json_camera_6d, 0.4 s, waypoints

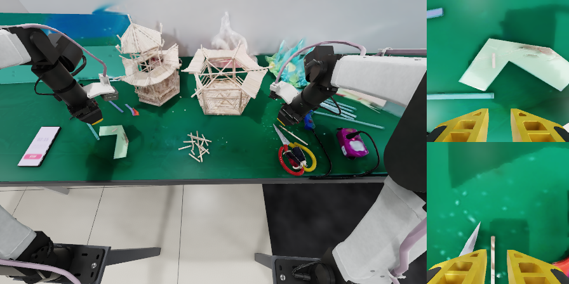R 241 -84 590, -13 26 96, 71 -65 27, 15. L -373 -78 556, 3 50 87, 65 65 -39, 17. Camera 528, -3 -50 -86
{"right": {"position": [0.241, -0.084, 0.590], "rotation": [-0.693, -0.714, 0.100, 0.709, -0.650, 0.274], "gripper": 0.015}, "left": {"position": [-0.373, -0.078, 0.556], "rotation": [0.757, -0.576, 0.310, 0.653, 0.647, -0.393], "gripper": 0.017}}

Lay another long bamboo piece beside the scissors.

{"right": {"position": [0.072, -0.045, 0.548], "rotation": [-0.886, -0.435, 0.158, 0.461, -0.799, 0.387], "gripper": 0.015}, "left": {"position": [-0.373, -0.078, 0.555], "rotation": [0.757, -0.575, 0.310, 0.653, 0.647, -0.393], "gripper": 0.018}}
